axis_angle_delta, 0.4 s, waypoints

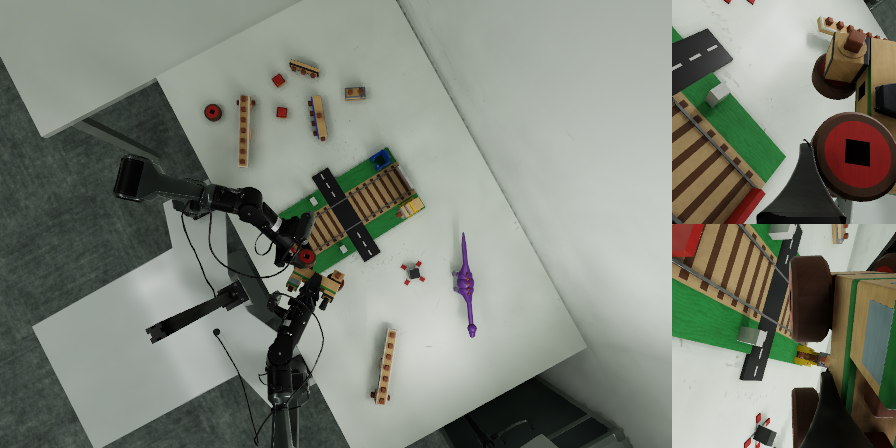R 201 -71 190, 71 51 -49, 39 30 87, 31. L 205 2 204, 19 -73 -65, -61 -61 51, 51. Camera 294 -5 1331, 2 4 -100, 88 -47 0

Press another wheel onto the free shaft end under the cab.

right position: -0.2 -0.4 -1.6; rotation: -0.97 -0.07 0.23 5.0; gripper: 0.0
left position: -0.4 0.3 -0.8; rotation: 0.63 0.74 -0.22 2.4; gripper: 1.0
